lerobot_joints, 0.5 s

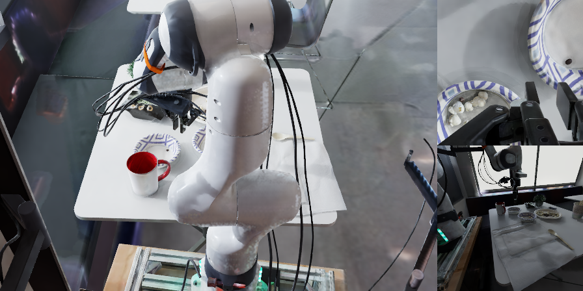R joints 9 5 15 -141 1 146 46, 436 202 138, -1 3 -100, 36 93 3, 22. Camera -565 -30 1063, 71 8 -70, 13 -99 1
{"j1.pos": 9.4, "j2.pos": 4.7, "j3.pos": 14.6, "j4.pos": -141.2, "j5.pos": 0.6, "j6.pos": 146.4, "j7.pos": 45.8, "grip.pos": 25}

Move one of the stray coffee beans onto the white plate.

{"j1.pos": 12.8, "j2.pos": 13.3, "j3.pos": 14.2, "j4.pos": -133.9, "j5.pos": -5.5, "j6.pos": 147.2, "j7.pos": 55.9, "grip.pos": 26}
